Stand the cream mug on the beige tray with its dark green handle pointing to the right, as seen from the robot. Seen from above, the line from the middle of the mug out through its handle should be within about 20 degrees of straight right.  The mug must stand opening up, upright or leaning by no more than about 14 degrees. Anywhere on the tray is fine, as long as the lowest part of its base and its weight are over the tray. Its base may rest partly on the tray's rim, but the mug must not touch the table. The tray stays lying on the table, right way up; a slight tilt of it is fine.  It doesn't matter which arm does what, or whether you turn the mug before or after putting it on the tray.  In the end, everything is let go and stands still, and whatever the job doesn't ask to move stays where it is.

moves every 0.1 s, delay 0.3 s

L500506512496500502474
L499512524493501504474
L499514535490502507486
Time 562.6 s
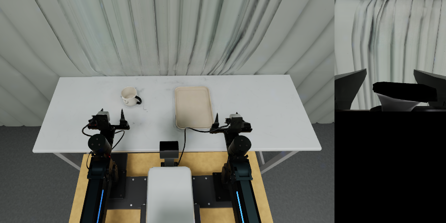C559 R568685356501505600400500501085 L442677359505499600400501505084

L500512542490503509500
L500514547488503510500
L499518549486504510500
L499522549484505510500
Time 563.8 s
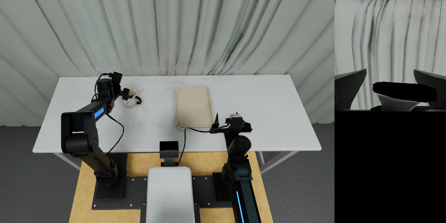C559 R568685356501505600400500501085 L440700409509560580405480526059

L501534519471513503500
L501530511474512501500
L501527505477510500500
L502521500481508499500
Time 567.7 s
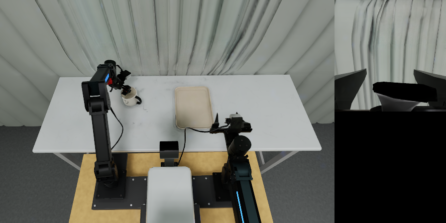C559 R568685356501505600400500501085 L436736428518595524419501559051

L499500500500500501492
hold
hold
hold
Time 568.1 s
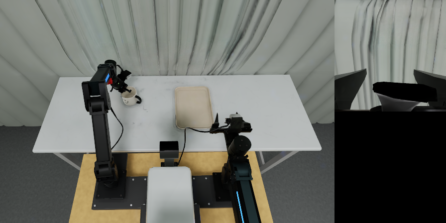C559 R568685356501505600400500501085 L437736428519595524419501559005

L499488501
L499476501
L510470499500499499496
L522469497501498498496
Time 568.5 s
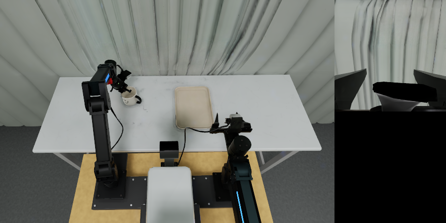C559 R568685356501505600400500501085 L437735428518595524419501559005

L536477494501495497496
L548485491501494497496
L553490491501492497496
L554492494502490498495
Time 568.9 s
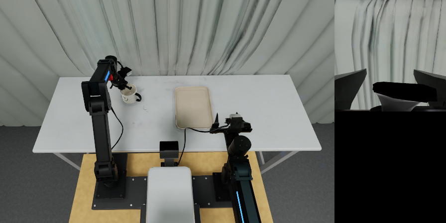C559 R568685356501505600400500501085 L439728426515596523418499558005

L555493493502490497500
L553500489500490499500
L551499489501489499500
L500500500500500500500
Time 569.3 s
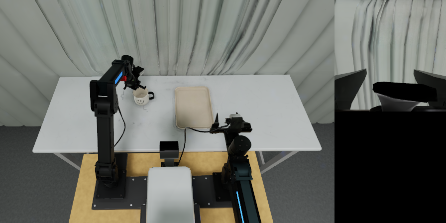C559 R568685356501505600400500501085 L460724423515596525414500551000

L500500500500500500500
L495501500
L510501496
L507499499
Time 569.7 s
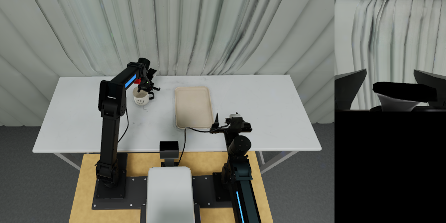C559 R568685356501505600400500501085 L473725420514596526412501547000

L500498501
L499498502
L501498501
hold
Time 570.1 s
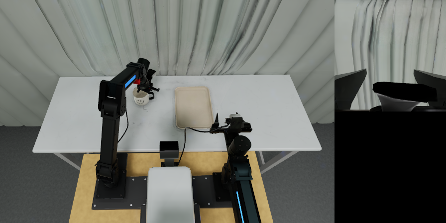C559 R568685356501505600400500501085 L474725419513596525412500547000

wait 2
L492497503500500500540
L483495507500499499540
L469494511500499499540
L462496512500500500526
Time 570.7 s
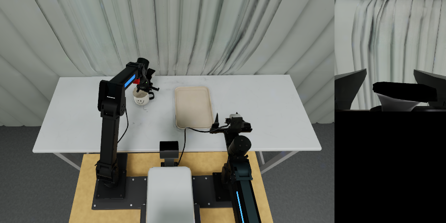C559 R568685356501505600400500501085 L473725419513596526411500546006

L464500510500500500513
L471503509
L480505506
L485505504
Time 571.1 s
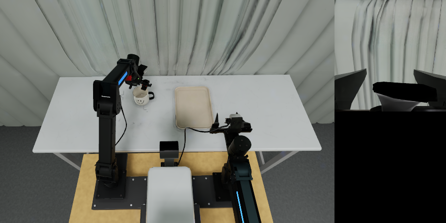C559 R568685356501505600400500501085 L462722424514595528410501543055

L494504501
L498503499
L500503498
L501503498
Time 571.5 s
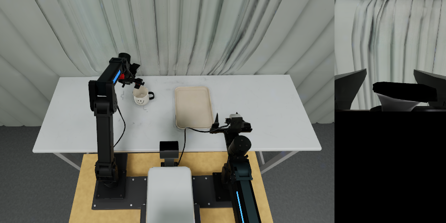C559 R568685356501505600400500501085 L453722427514595528409501543057

L500502499
L500502499
L500502499
hold
hold
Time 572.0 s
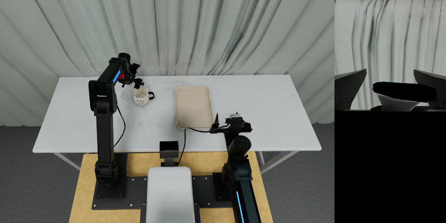C559 R568685356501505600400500501085 L453723427514595528410501543057

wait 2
L499510500
L498518500499499501500
L498516501
L499512502
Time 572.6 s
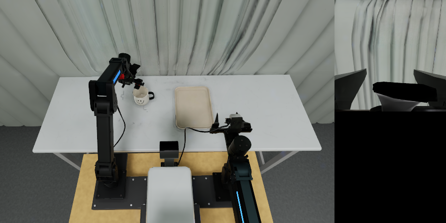C559 R568685356501505600400500501085 L453724427515595527410501544057

L499510504
L499511503
L499510502
L499506502
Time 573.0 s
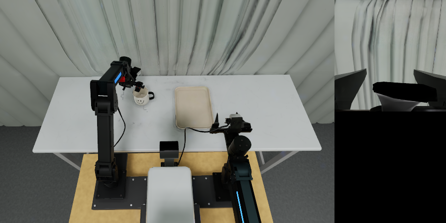C559 R568685356501505600400500501085 L453730426514596526410502544057

L498506502
L499506502
L499508502
L499506502
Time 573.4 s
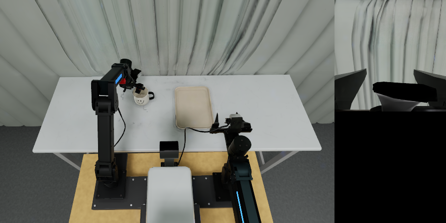C559 R568685356501505600400500501085 L453733426514596526410502544057

L499503502
L499501502
L498500501
hold
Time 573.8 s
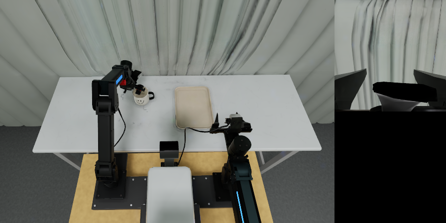C559 R568685356501505600400500501085 L453736427514596526410502544057

L499500502
L499499502
hold
hold
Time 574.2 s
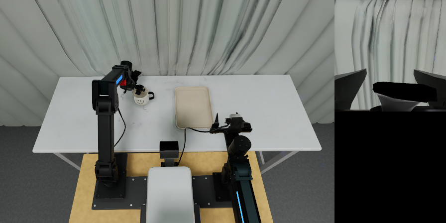C559 R568685356501505600400500501085 L453736426514596526410502544057

hold
hold
L500499500501500500460
L500499500500500500460
L500499501500500500460
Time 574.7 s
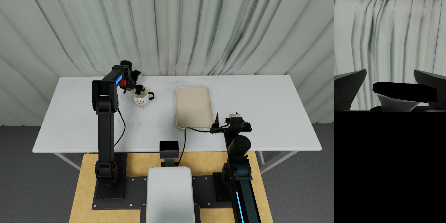C559 R568685356501505600400500501085 L453736427513596526410501544057

L500500500500500500477
L499502498500500500493
L500502499
hold
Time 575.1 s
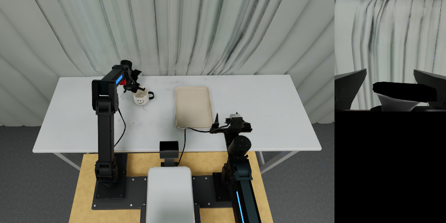C559 R568685356501505600400500501085 L453735427514595527410501544006

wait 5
L500489500
L500477500
L509471497
L520466498502502498496
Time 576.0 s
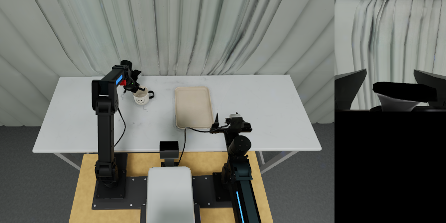C559 R568685356501505600400500501085 L453735427513595527410500543005

L534472496502503498496
L546479492502504498496
L553486489502504498496
L553487489502503497496
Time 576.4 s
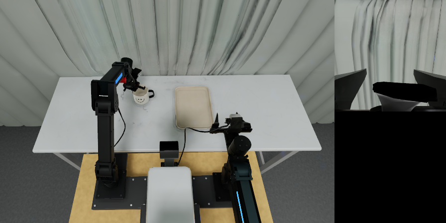C559 R568685356501505600400500501085 L455729425512596525410499544005

L553487492503503497496
L553487492503503498496
L554487491503503498496
L554489490502503497496
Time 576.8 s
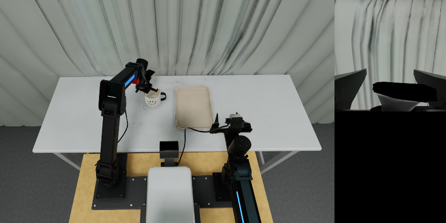C559 R568685356501505600400500501085 L474728419513596523413500550005

L553491489501503497496
L552491489502502498496
L550491489502502498496
L549492490502503498496
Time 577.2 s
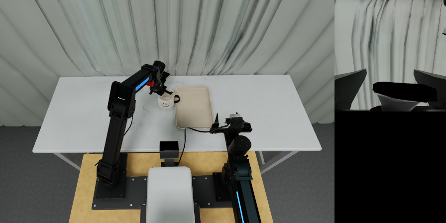C559 R568685356501505600400500501085 L494727415515596523416500555005

L541495492501502498496
L534497493501501498496
L525499496
L519499499
